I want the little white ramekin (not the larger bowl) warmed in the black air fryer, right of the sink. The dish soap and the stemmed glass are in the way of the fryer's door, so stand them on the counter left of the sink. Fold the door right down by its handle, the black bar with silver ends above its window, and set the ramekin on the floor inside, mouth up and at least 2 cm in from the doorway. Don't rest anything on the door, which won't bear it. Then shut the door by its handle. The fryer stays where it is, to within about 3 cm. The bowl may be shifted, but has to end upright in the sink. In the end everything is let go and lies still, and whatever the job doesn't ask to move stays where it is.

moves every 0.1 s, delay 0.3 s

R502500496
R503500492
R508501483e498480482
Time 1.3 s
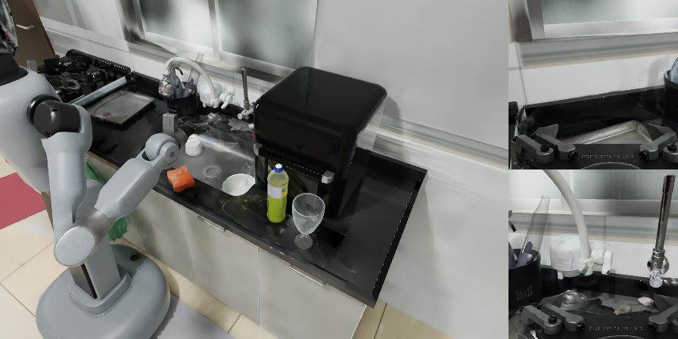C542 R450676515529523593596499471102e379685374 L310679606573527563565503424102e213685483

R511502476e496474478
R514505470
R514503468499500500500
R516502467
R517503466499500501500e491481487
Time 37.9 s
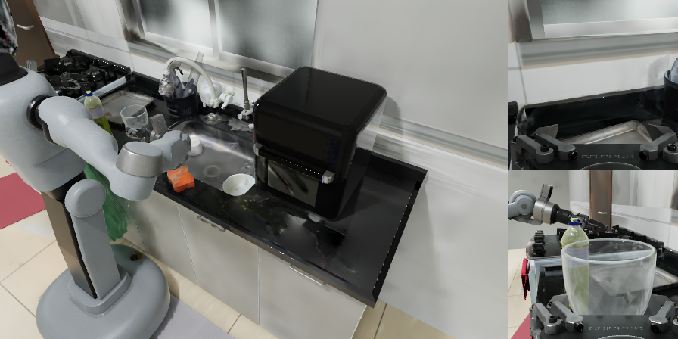C542 R381680518431517570571500570086e436627385 L310679606573527563565503424102e213685483

R467506516500493500490
R468509515499494500490
R469512516499495500490
R471514515499497500490e511520532
R475515512e507520526
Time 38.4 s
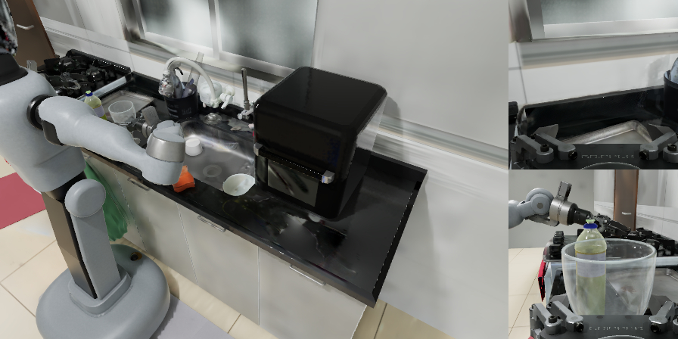C542 R367682527424517563564499577086e446632400 L310679606573527563565503424102e213685483

R482510508
R485510507
R488510506
R489510504
R491510503
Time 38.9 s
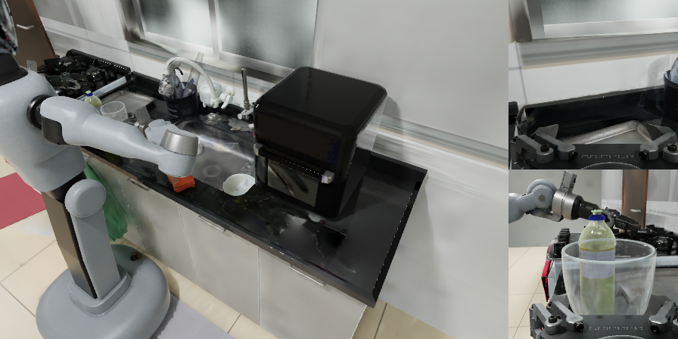C542 R356687534422517561562499579086e450639413 L310679606573527563565503424102e213685483

R494507501
R495507500
R496508500
R495509500
R496508500
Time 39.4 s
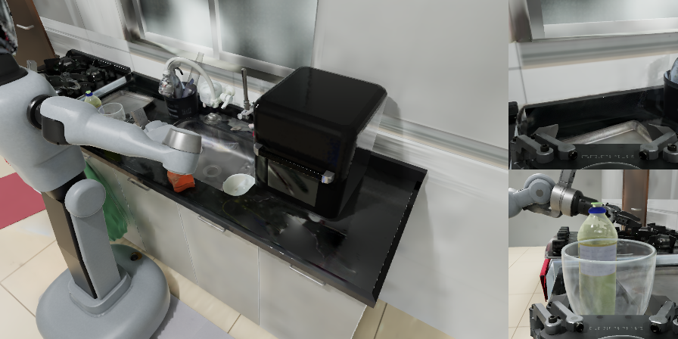C542 R352690536422517561562499579086e452642418 L310679606573527563565503424102e213685483

R496507499
R497506499
R498504499
R498503499
R498502498
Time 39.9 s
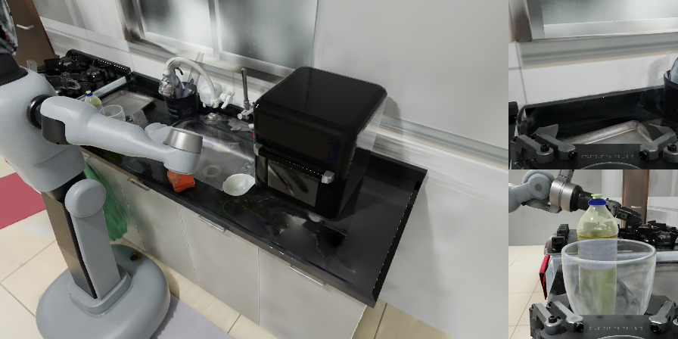C542 R351693537422517561562500579086e452643420 L310679606573527563565503424102e213685483

R498502498
R498502499
R498502499
R498501499
hold
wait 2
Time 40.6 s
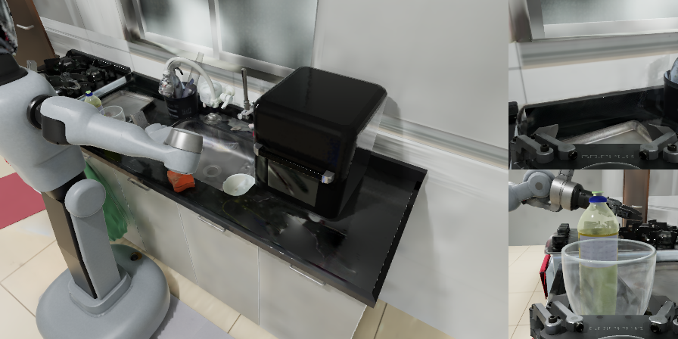C542 R351694537422517560561500579086e452644421 L310679606573527563565503424102e213685483

R500500500500499500516
R500500500500499500516
R501500500500500500513
hold
hold
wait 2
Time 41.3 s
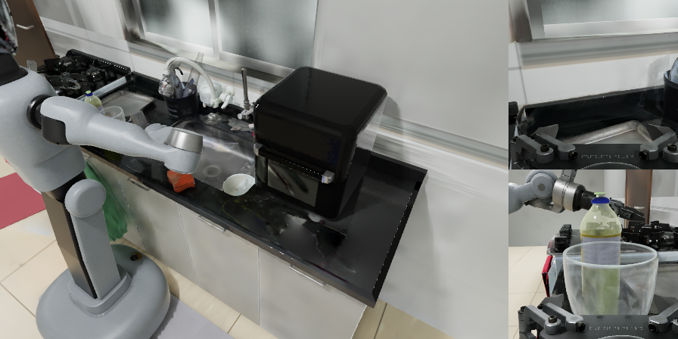C542 R350693536422517560560500580100e452644421 L310679606573527563565503424102e213685483

R504500498
R507500495
R515498490
R521497485
R527497482
R528497481
R530497481500502499500
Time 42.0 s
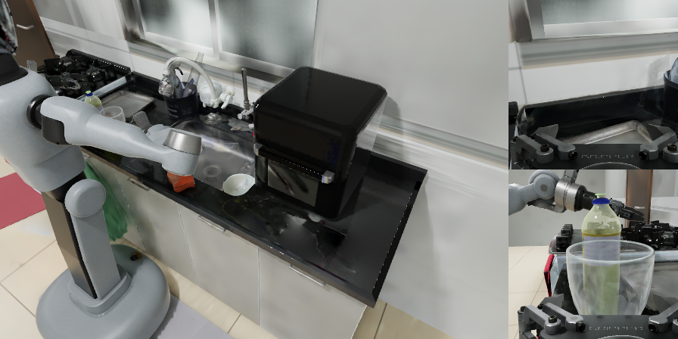C542 R354693533421517559560500580100e451641416 L310679606573527563565503424102e213685483

R530496481500503498500
R529494481501504497500
R528491481502505496500
R527490481502506495500
R527489482502507495500
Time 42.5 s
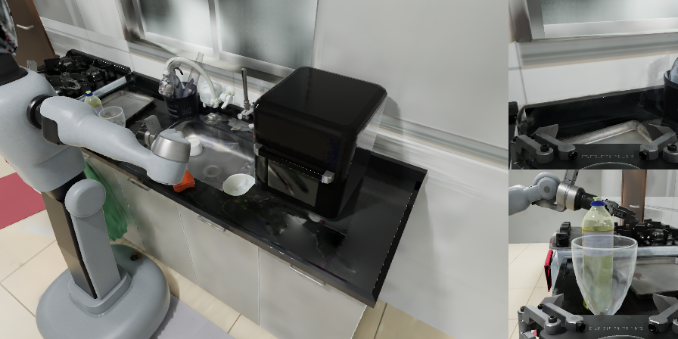C542 R369691523423518561562498578100e445634400 L310679606573527563565503424102e213685483

R527488482502508494500
R527488482503508494500
R527488482503507494500
R527489482502507494500e474475476
R527488483502508494500e473473479
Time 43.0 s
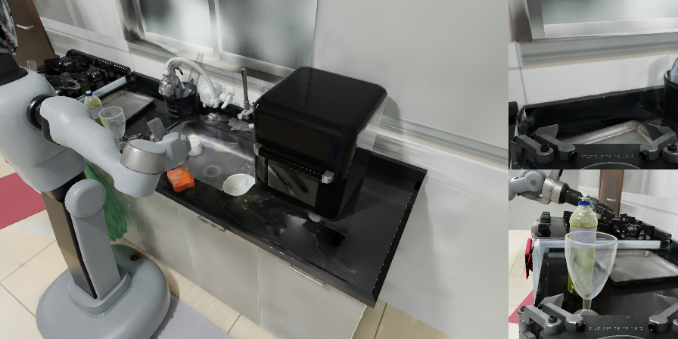C542 R384686514433523571571490570100e434625382 L310679606573527563565503424102e213685483

R526491481501508494500
R527490481502507494500
R527490482502507494500
R528490483502508494500
R529490482502508494500
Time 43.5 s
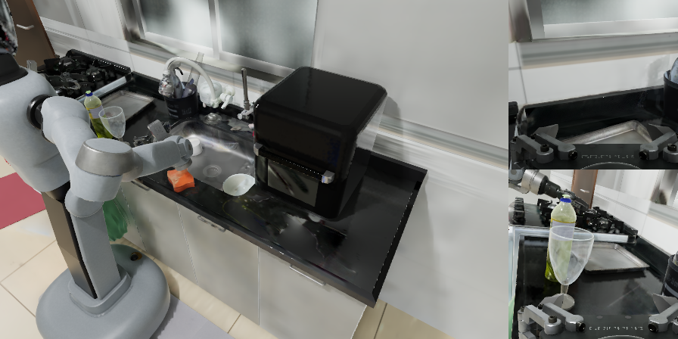C542 R398681504446526580578479559100e419614370 L310679606573527563565503424102e213685483

R529490481502508493500
R530490482502508493500
R529490482502507493500
R529490481501507493500e470505487
R530490481501507493500e469509486
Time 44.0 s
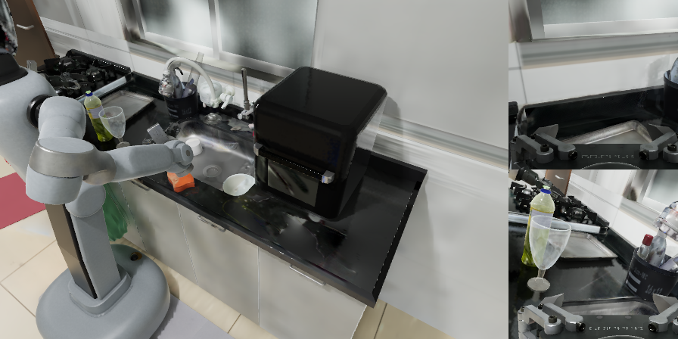C542 R412675495461528588582468547100e404608362 L310679606573527563565503424102e213685483

R530490481502508493500
R529491480501507492492
R529491480500507492492
R529490480500506491484e475517491
R528491479499506490484e475523490
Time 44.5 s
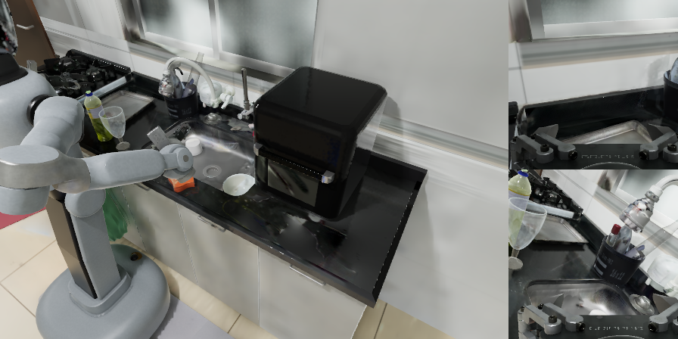C542 R427670486476530592583457536099e390609357 L310679606573527563565503424102e213685483

R530489480499507490484
R528490479499506490484
R528491478498505489484e484517496
R528491478497505489484e485522496
R529489479498505488484
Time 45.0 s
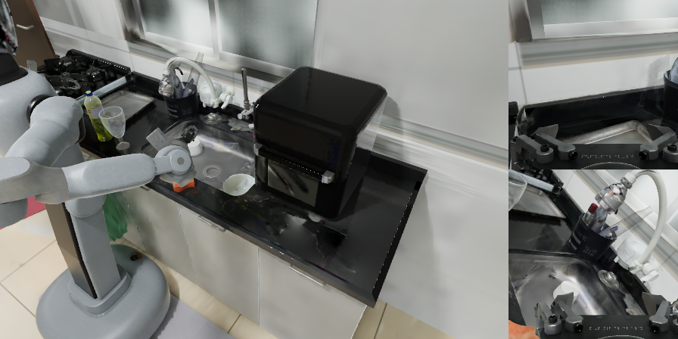C542 R441666475491534593578444528076e379614354 L310679606573527563565503424102e213685483

R528491478497505488484
R528491478495504488484
R528491478494504488484e495517499
R529491479493504489484e498519499
R530490481493505489488
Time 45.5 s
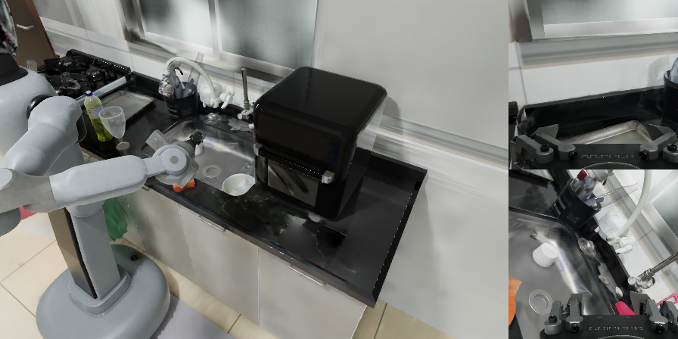C542 R455662464506541591567430526049e372620352 L310679606573527563565503424102e213685483

R531492482491505489494
R531492485489505490500
R532493487487505491500
R531494488486504492500
R531495489485505493500
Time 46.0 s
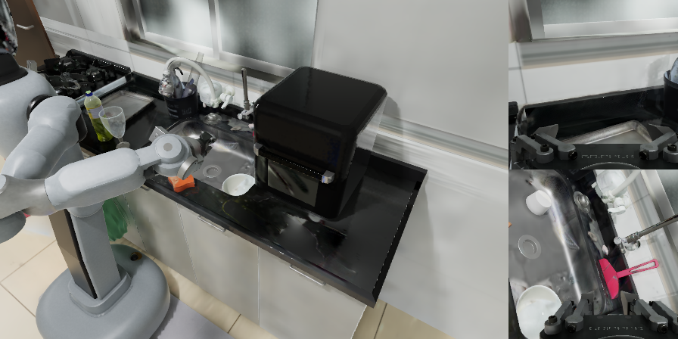C542 R472658452524553581553423534030e373623352 L310679606573527563565503424102e213685483

R532495490484505493500
R531495492483505493500
R531496493482505494500
R530496494482505494500
R531496494483505494500
